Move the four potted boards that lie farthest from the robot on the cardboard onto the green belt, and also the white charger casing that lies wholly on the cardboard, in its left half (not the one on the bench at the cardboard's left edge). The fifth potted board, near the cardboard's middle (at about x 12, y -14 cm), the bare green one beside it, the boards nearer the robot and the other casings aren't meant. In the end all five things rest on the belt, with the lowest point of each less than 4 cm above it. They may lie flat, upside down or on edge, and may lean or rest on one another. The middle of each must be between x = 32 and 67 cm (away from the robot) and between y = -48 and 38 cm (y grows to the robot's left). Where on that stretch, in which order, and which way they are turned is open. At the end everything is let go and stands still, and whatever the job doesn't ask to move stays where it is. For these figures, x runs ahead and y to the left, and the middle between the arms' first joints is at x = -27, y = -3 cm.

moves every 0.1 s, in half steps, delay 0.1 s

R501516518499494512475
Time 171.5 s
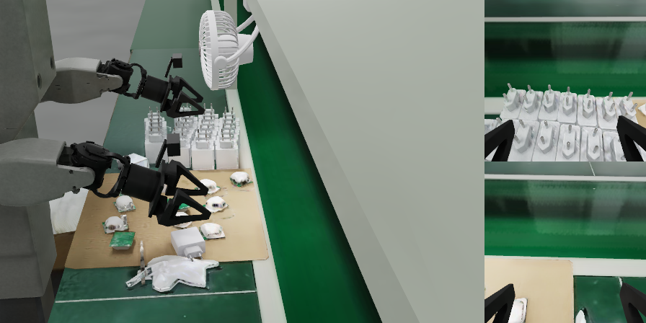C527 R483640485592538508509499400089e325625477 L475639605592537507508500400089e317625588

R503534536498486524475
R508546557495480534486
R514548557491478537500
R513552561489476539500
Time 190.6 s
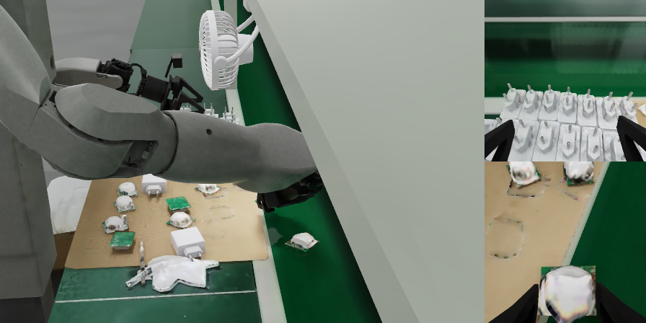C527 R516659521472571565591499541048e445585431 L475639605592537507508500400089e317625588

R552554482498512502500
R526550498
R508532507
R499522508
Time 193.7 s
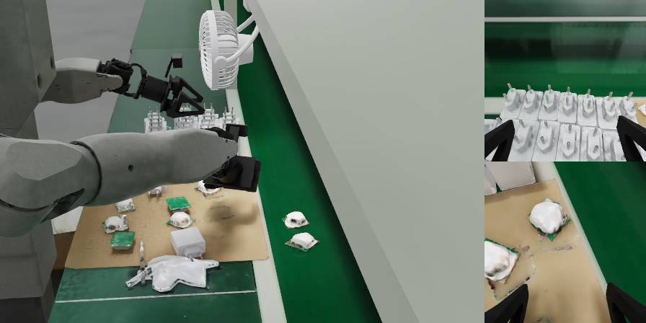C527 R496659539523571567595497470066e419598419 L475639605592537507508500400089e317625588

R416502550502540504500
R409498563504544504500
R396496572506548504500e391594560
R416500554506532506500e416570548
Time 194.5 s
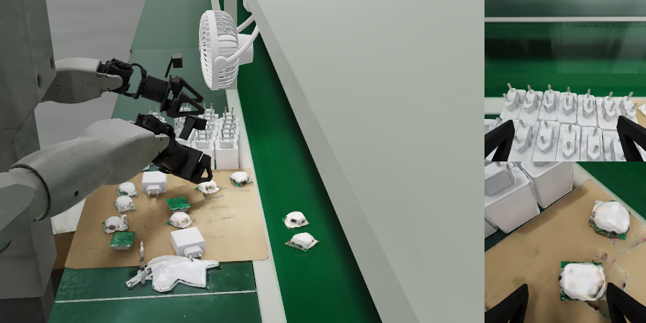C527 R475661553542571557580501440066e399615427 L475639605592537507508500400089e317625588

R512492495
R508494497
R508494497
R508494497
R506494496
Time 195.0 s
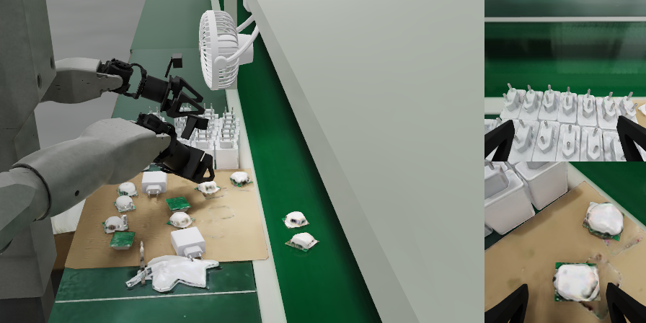C527 R476660552543570557580500440066e399615427 L475639605592537507508500400089e317625588

R504496496
hold
hold
hold
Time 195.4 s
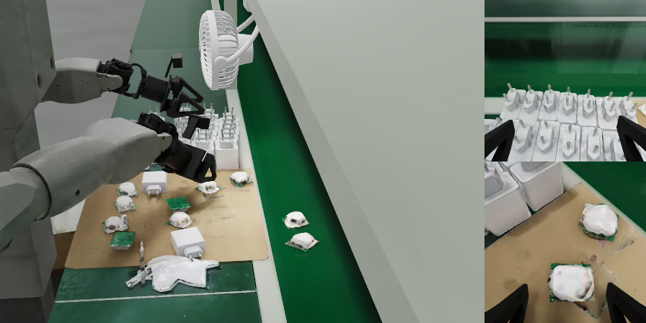C527 R477660551543570556580500440066e400615427 L475639605592537507508500400089e317625588

R504518500496500504500
R512534501491500507500
R516542505487500509500
R511538515489500509500
R503526516493500508500e533498518
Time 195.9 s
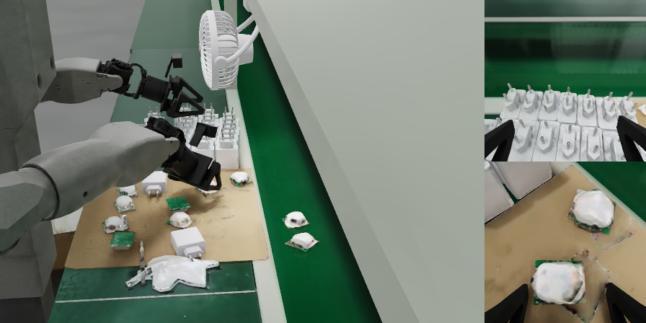C527 R480666550541575551579499439066e402615429 L475639605592537507508500400089e317625588

R501516514496500506500e535492509
R506508504496498502494
R510508497498500500494
R502508498500500502488
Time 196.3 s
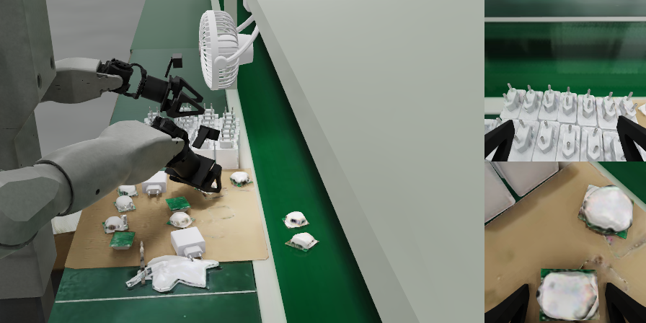C527 R480669553538578549579500439062e407615431 L475639605592537507508500400089e317625588

R500506500500500502488e519488493
R500506500498500500488e523484492
R500506496498500500488
R502504496498500500494
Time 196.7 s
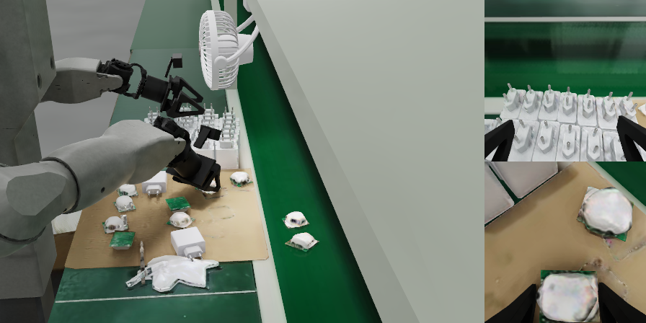C527 R480669553538578550579500439052e410613431 L475639605592537507508500400089e317625588

R498506498500500500494
R498494498502500498494e517484489
R498484498504500498504e519480483
R502466498506498494500
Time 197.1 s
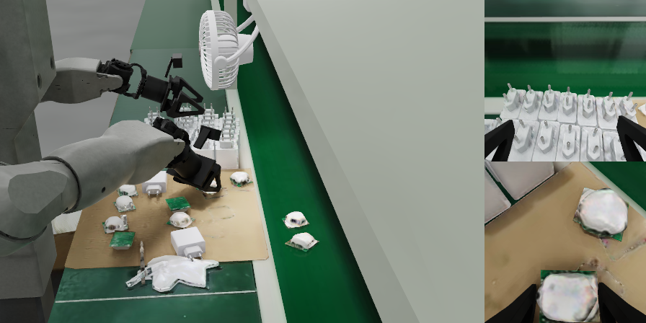C527 R480668553539577550579500439051e411612430 L475639605592537507508500400089e317625588

R510450499511500489500
R504456502513500491500
R500468502511498493500
R496486500504498496500
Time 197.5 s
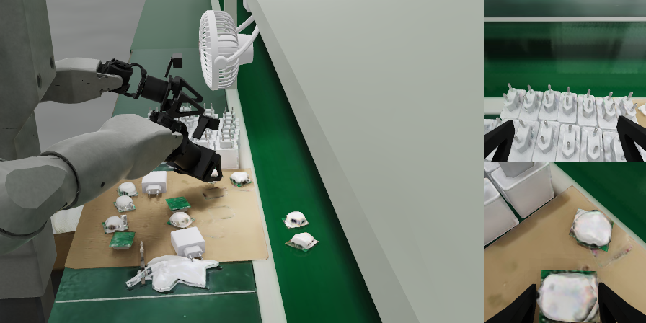C527 R482661553543572555579500439051e412609426 L475639605592537507508500400089e317625588

R496496500
R496500502
R496500504
R496500504
R496500504
R496500502
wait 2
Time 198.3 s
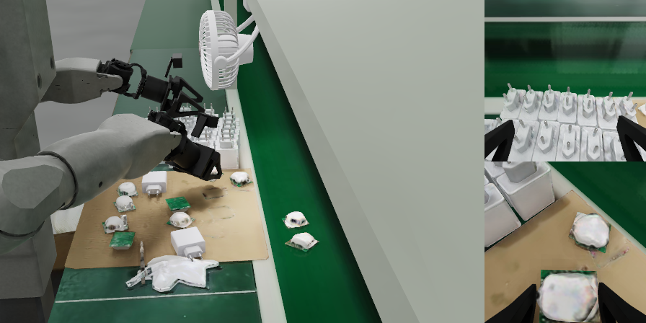C527 R481660552543571556579499439051e412608425 L475639605592537507508500400089e317625588

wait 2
R533500488
R564502477
R609500460
R640492448
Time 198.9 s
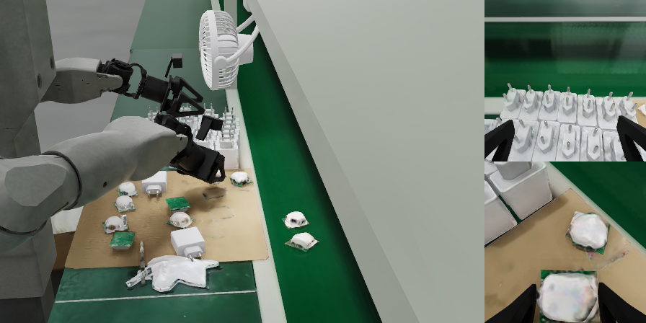C527 R486661551541571557580502441051e414607425 L475639605592537507508500400089e317625588

R649490445
R647492445
R630508452496502500500
R617520459494502504500e546490534
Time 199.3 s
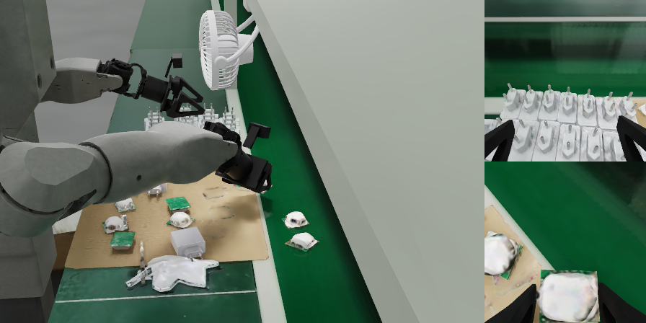C527 R512662540542572556580500440051e423602426 L475639605592537507508500400089e317625588

R578530480489502507500e539500541
R541542493483502513500
R510536505489500509500
R503520510
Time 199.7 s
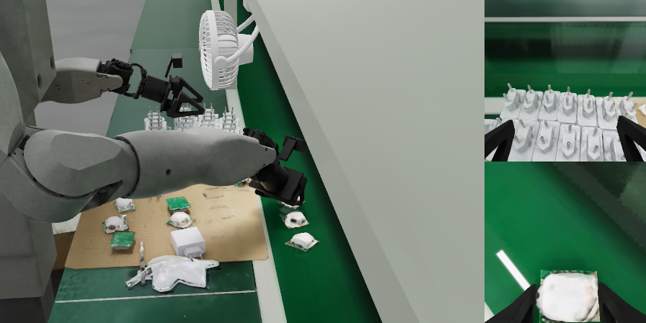C527 R526668535539578549579499439051e431601432 L475639605592537507508500400089e317625588

R502508502500500500520
R502504496500500500520
R502502496500500500514
R502502498
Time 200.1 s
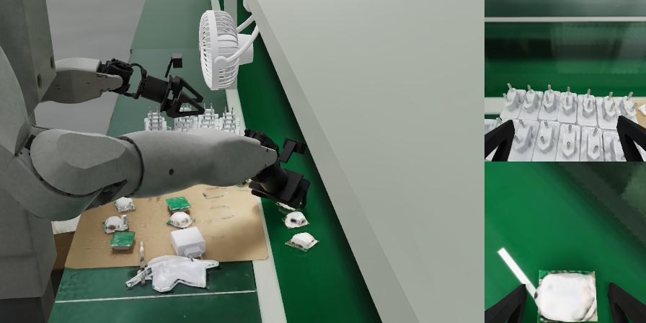C527 R526669537538578549579500439069e431601434 L475639605592537507508500400089e317625588

R504502496
R502502498
R502502496
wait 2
R500476502513500489500
R500452504528500478500
R471450516528508478500
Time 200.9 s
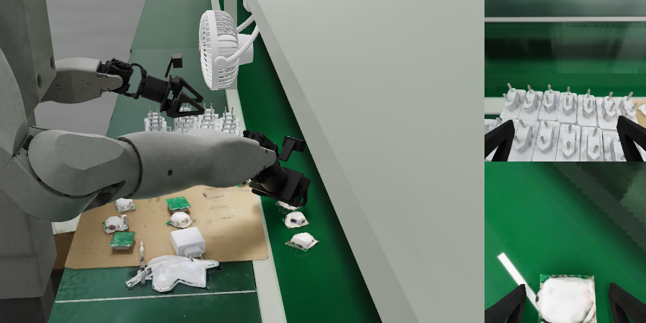C527 R526666538542573554580500440070e430602433 L475639605592537507508500400089e317625588

R446462524519518483500
R409484557512520495500
R385504586508520503500
R383512591504522504500e428576557
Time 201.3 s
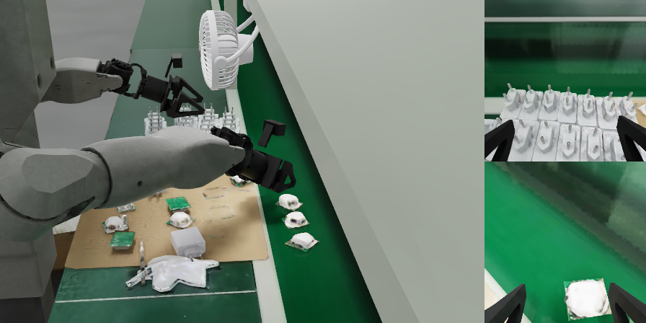C527 R518658542558561554570497429070e419607430 L475639605592537507508500400089e317625588

R387506594504524504500e423580568
R406504575502522502500e431566565
R415504570504514504500
R453504539504506504500
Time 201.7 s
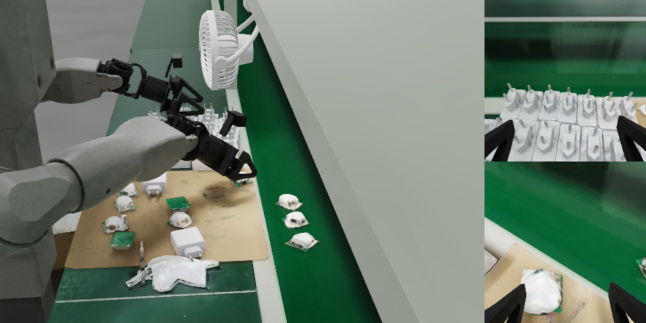C527 R499659557565561546558499419070e407619440 L475639605592537507508500400089e317625588

R489500511
R508498495
R508498495
R504502496
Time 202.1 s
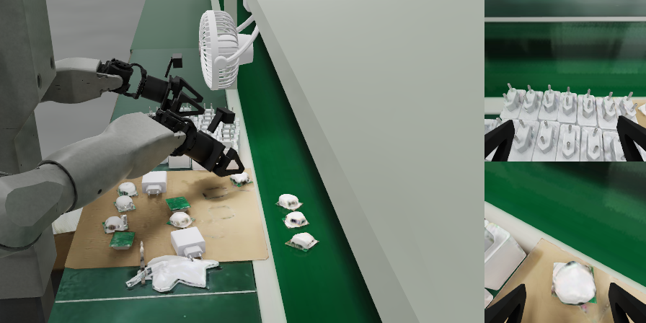C527 R494659561565561546557501418070e404622443 L475639605592537507508500400089e317625588

R504502496
R504500496
R502500498
hold
R510516501496502504500
R518534501493504508500
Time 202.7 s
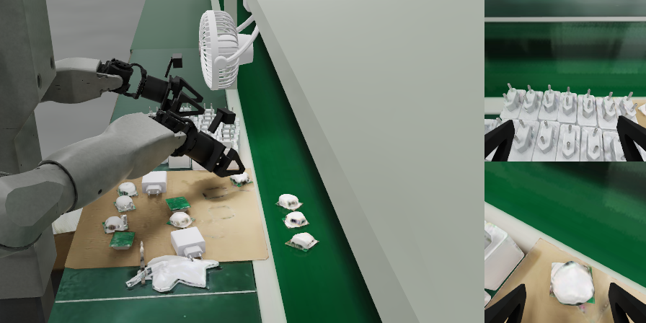C527 R495660561565562545557500418070e404622444 L475639605592537507508500400089e317625588

R522542506491504511500
R517536513493502514500
R513522511495500510500
R512514507496500506500
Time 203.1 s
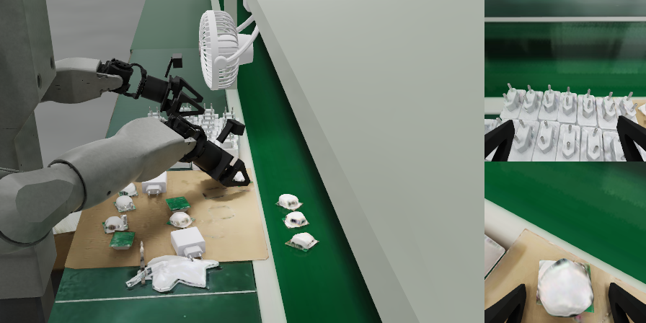C527 R498668561561569540555500417070e406623448 L475639605592537507508500400089e317625588

R506510504498500504494
R502510502500500502494
R500510502500500502488
R500510498500502502488
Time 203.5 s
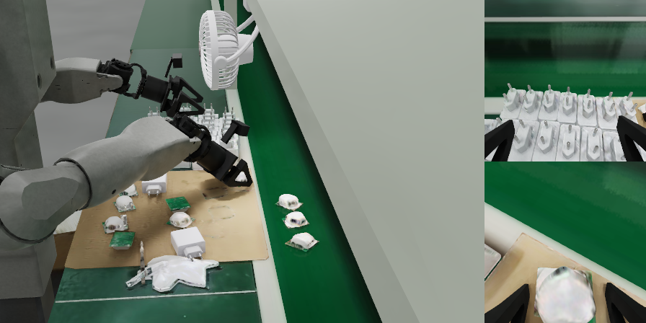C527 R499668562559570540556500417063e408623450 L475639605592537507508500400089e317625588

R500510496498502500488
R500510496498502500488e508494495
R502506494498502500488e513492493
R500508494498500502488
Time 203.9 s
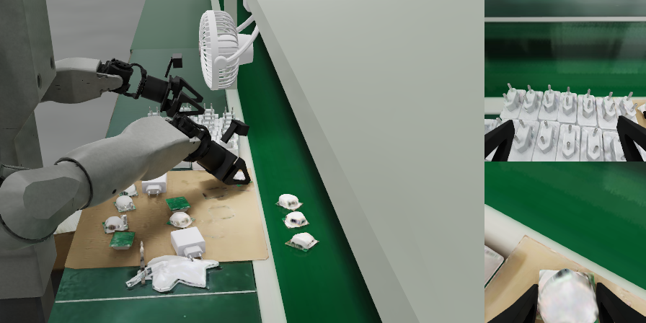C527 R499668563560569540555500417048e408623450 L475639605592537507508500400089e317625588

R502494494500500500494
R502482496502500496494
R502468496505500490494
R504454500509500487504
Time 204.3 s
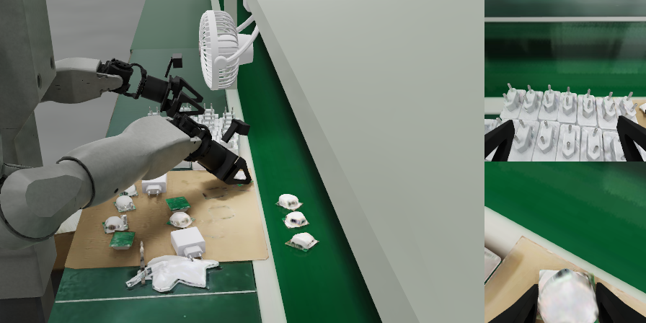C527 R500667562561568540555500417048e409622448 L475639605592537507508500400089e317625588

R504456500509500489500
R500468500507500490500
R500484498502500494500
R498494500
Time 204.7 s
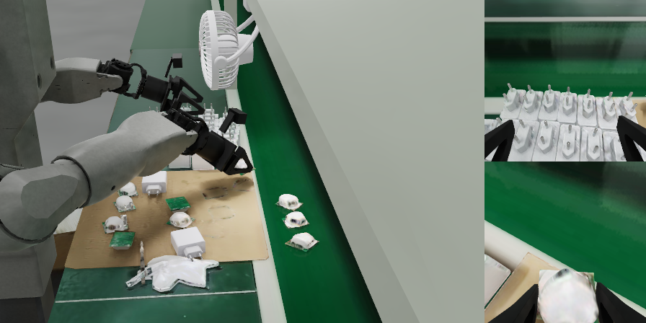C527 R501660562566562543555500417048e409621446 L475639605592537507508500400089e317625588

hold
hold
R522500496502482500500
R545500491502464500500
R576496470496454496500
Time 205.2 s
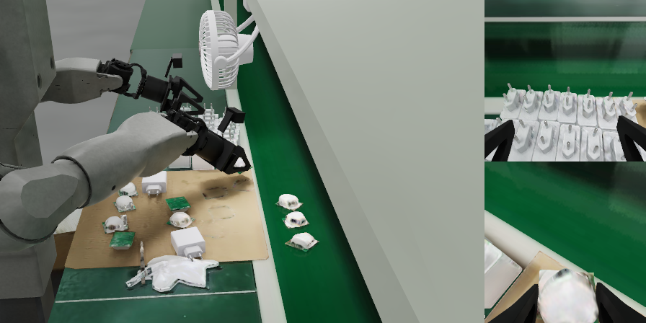C527 R499661564559562552564503423048e411619444 L475639605592537507508500400089e317625588

R593486459497456492500
R564484473498468494500
R558492478498464496500
R547502489500454498500
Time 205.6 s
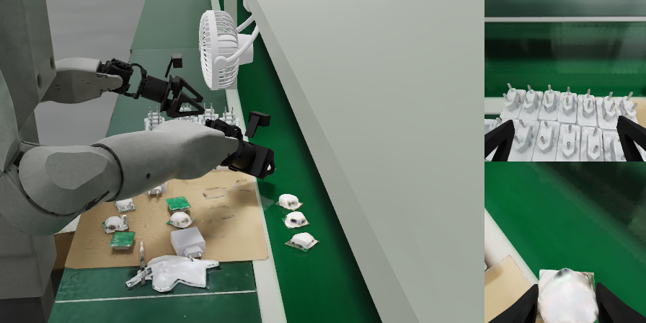C527 R512659559545561565582500443048e425608437 L475639605592537507508500400089e317625588

R539508487498466500500
R562502479494468498500
R559504486494454498500e566462535
R553528488484464501500e561472549
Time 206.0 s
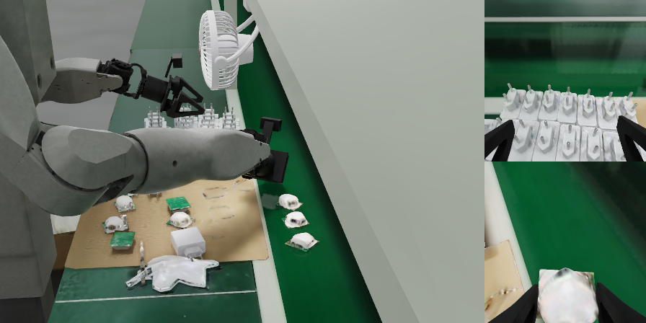C527 R517663557522563575595501470048e435601438 L475639605592537507508500400089e317625588

R548538496478484500500
R519526509486494501500
R501518514
R495510508500500502520
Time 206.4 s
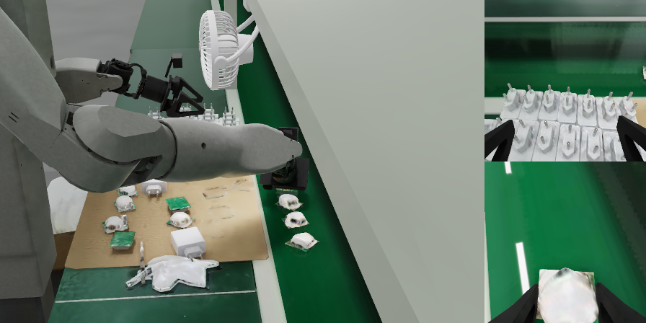C527 R525668556514570570598498482048e443597445 L475639605592537507508500400089e317625588

R496510500500500502520
R500506498500500500514
R498504500
R498504500
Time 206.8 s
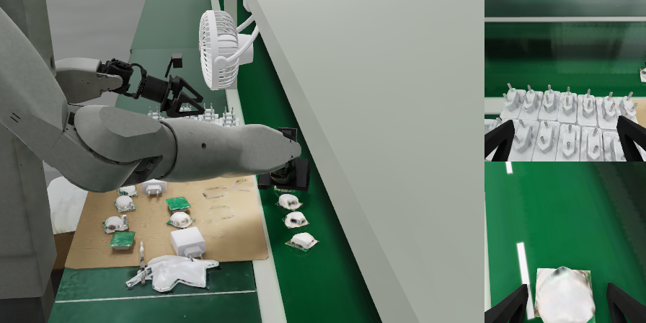C527 R525669556514570570598499482066e443597445 L475639605592537507508500400089e317625588

R498504500
R498504500
R498504500
R496504500
R496504500
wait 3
R492470501512500499500
R488440501522500498500
R442438494520496498500
R405454485510494497500
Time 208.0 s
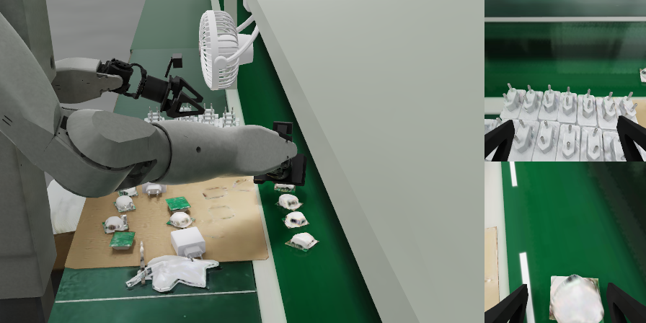C527 R521663557514564576599499483066e440598441 L475639605592537507508500400089e317625588

R369476484504490500500
R355498483500486504500
R357504483498486502500e432512441
R365496484498486500500e432512445
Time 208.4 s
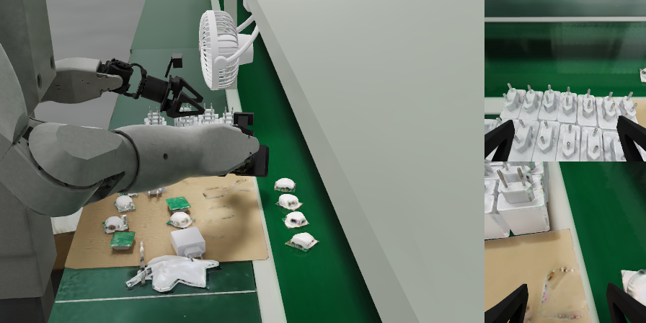C527 R497658556508561579600500491066e431597428 L475639605592537507508500400089e317625588

R361496486500488500500
R353498485500486502500
R359500483498486502500
R367496484498486500500
